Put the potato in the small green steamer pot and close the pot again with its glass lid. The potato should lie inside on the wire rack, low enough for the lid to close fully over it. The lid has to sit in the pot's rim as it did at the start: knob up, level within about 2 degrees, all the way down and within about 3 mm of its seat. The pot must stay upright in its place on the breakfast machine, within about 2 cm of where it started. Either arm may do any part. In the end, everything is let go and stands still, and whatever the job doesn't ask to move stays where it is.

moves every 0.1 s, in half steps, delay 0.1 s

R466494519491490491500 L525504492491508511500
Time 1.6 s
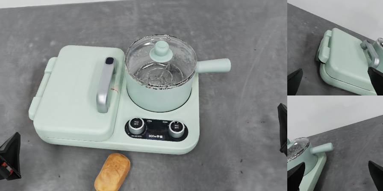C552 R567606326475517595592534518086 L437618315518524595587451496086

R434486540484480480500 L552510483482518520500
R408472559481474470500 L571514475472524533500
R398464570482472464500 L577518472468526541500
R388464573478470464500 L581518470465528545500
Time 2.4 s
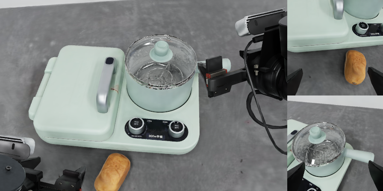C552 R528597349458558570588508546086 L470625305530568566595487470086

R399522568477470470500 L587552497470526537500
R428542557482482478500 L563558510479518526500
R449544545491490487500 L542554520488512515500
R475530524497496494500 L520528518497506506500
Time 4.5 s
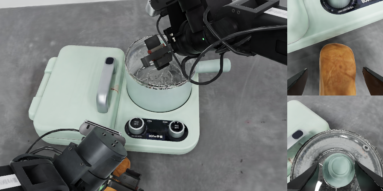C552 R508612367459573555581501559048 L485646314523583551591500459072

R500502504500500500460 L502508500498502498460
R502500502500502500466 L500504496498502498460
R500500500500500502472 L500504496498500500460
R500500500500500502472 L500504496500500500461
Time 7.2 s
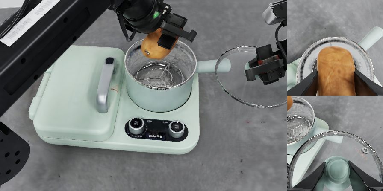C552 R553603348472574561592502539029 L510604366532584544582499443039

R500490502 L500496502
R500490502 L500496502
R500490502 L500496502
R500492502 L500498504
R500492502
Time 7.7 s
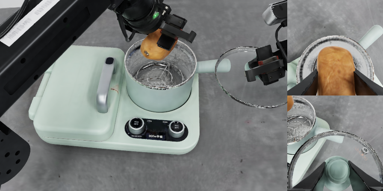C552 R552602348472573562592502540029 L510604366533583544582499442039

R500494502
R500496502
hold
hold
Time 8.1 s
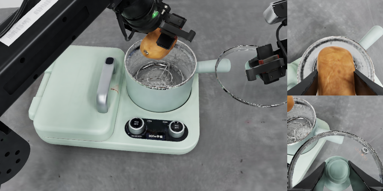C552 R552602348471573562592502540029 L510604367533583544582499442039

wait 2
L503522506
L507546513
L509566515
L508564517
L507552515
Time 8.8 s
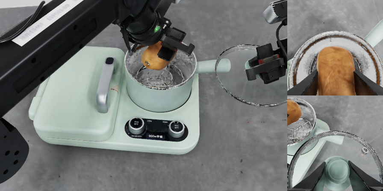C552 R552602348471573562592502540029 L511617368532585543582499442039

L505544511
L503532506
L504522504
L502510504
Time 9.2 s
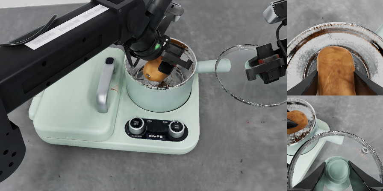C552 R552602348471573562592502540029 L511625369532584543582499442039

L502502502
L500500500502500500514
L498500500500500500513
L498498500500500500511
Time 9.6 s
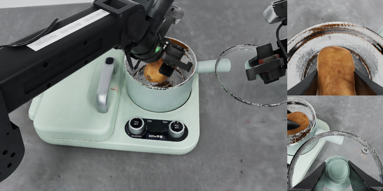C552 R552602348471573562592502540029 L512626370533584544582499442045

hold
hold
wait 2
L495464493
L491428489
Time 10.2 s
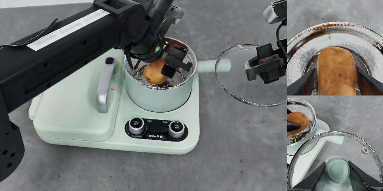C552 R552602348471573562592502540029 L511625369532584544582499442051

R466500515500494500490 L462400478502498498535
R433498529500490500490 L433394465502496498535
R397496546502486502490 L396430459502492500522
R384500553500486500490 L374468455502492500505
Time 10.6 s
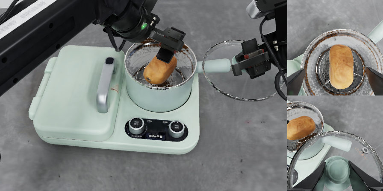C552 R541602353467573560588502547029 L500605364533582547583499444085

R380496556502486500490 L368490456502492500500
R380496556500486502490 L373484461506492497500
R390510551500488502490 L401482470506494497500
R399524548500490500490 L422484476504496496500
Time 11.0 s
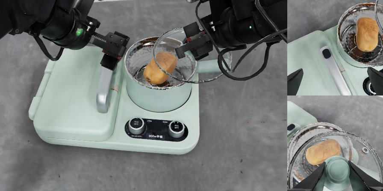C552 R517601363460572556582502556029 L475603356530581550587499450085

R432542533498494500490 L463494486
R460548520 L488498495
R487532509 L504500498
R496514504
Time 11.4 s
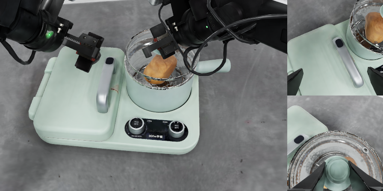C552 R508609368459573554581502559029 L470602355530580551587498451085

R500504500
R500504500
R502506500
R502506500
R500504500
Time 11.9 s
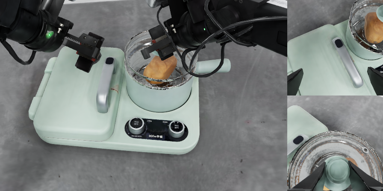C552 R508609368458573555581502559029 L470602355531580551587498450085

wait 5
R500502498
R498500496
hold
hold
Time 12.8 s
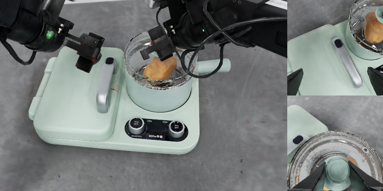C552 R507609368459573555581502558029 L470602355531580551587498450085

hold
hold
R502510500
R502516500
R500516500
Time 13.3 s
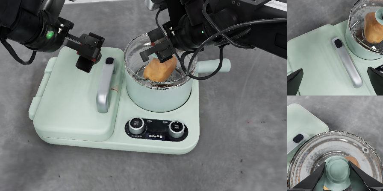C552 R508610367459574554581502558029 L470602355531580551587498450085

R498510502
R498508502
R498506502
R498504500
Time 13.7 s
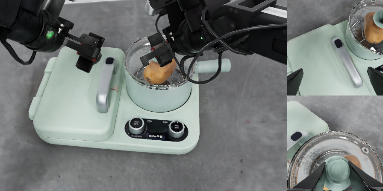C552 R507612368459573555581502558029 L470602355531580551587498450085

R498504500
R500504500
R500504498
R500504498
R500504500
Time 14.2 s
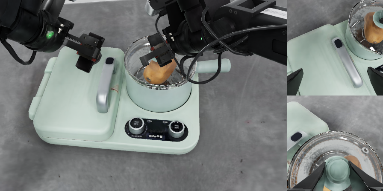C552 R507612368459573555581502558029 L470602355531580551587498450085

R498504500
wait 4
R500502500500500498520
R500502500500500498520
R500502498500498500517
hold
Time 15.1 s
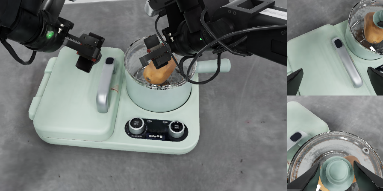C552 R507613368459573555581502558047 L470602355531580551587498450085

hold
hold
hold
R512472485500500498539
R523442470500500498539
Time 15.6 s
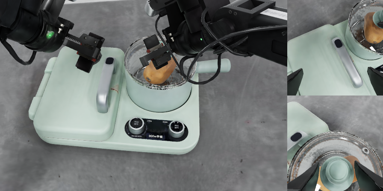C552 R508612367459573555581502559054 L470602355531580551587498450085

R537414450500500500526
R547406434500500500508
R545428436
R535446447
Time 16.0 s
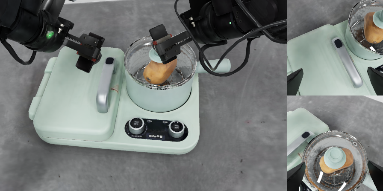C552 R515594357458571556581502559086 L470602355531580551587498450085

R521478472
R509496487
R502504496
hold
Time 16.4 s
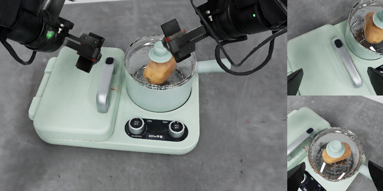C552 R517591354458572555581502559086 L470602355531580551587498450085

hold
hold
hold
hold
hold
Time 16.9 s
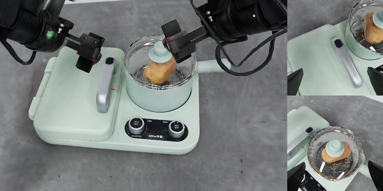C552 R518591354459572555581501559086 L470602355531580551587498450085

hold
hold
hold
hold
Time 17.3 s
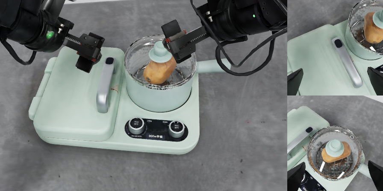C552 R518591354459572555581501559086 L470602355531580551587498450085

hold
hold
hold
hold
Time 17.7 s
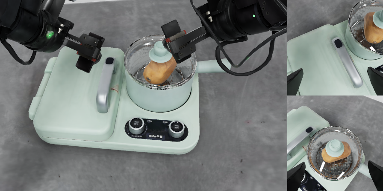C552 R518591354459572555581501559086 L470602355531580551587498450085

hold
hold
hold
hold
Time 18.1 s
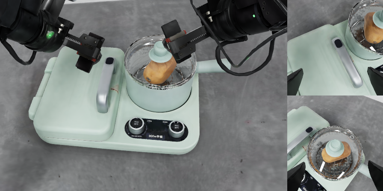C552 R518591354459572555581501559086 L470602355531580551587498450085

done
